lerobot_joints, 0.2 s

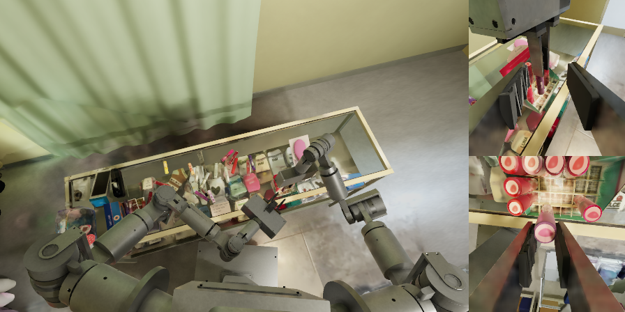R joints 145 -77 -117 -75 37 127 21, 429 -195 119, -11 7 -99, 40 -91 -11, 15. L joints 34 97 19 -89 6 81 -92, 348 -143 193, 69 -58 -42, -64 -77 0, 32. Camera 79 51 1272, 38 1 -92, 7 -100 2
{"right_j1.pos": 145.3, "right_j2.pos": -77.2, "right_j3.pos": -117.4, "right_j4.pos": -75.0, "right_j5.pos": 37.0, "right_j6.pos": 127.0, "right_j7.pos": 20.8, "right_grip.pos": 16, "left_j1.pos": 34.1, "left_j2.pos": 97.5, "left_j3.pos": 19.0, "left_j4.pos": -89.4, "left_j5.pos": 6.1, "left_j6.pos": 81.3, "left_j7.pos": -92.1, "left_grip.pos": 33}

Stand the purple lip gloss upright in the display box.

{"right_j1.pos": 144.7, "right_j2.pos": -77.7, "right_j3.pos": -120.2, "right_j4.pos": -78.1, "right_j5.pos": 32.0, "right_j6.pos": 125.9, "right_j7.pos": 24.7, "right_grip.pos": 0, "left_j1.pos": 34.1, "left_j2.pos": 97.5, "left_j3.pos": 19.0, "left_j4.pos": -89.4, "left_j5.pos": 6.1, "left_j6.pos": 81.3, "left_j7.pos": -92.1, "left_grip.pos": 33}
